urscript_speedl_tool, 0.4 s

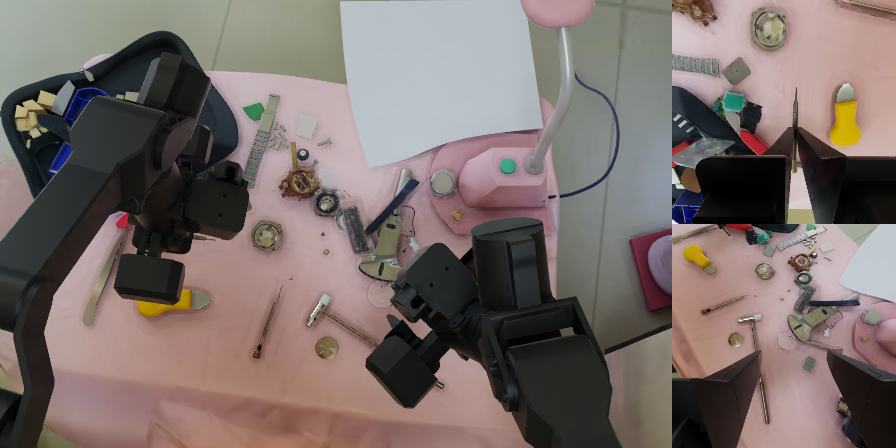R 82 824 182, -41 82 41, 70 -1 71, 60. L -172 864 266, 0 100 -2, -14 -2 -99, 3. Camera 917, 0 95 30, 100 0 0

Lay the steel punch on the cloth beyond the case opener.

speedl(in_tool([-0.054, -0.091, 0.049, 0.30, -0.02, -0.32]), a=5) # right
rq_move(77) # right
speedl(in_tool([-0.001, -0.004, 0.028, 0.00, 0.00, 0.00]), a=5) # left
rq_move(255) # left
